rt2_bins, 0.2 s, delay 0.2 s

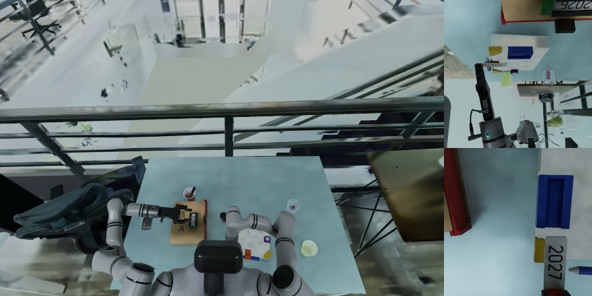R 154 -49 104, -24 4 -97, -7 -100 -3, 20. L 296 147 262, 0 -97 -24, 100 0 1, 43. Camera -72 -48 1233, 62 4 -78, 2 -100 -3

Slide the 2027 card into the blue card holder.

0 128 128 124 128 128 128 184 128 128 128 128 128 128 81
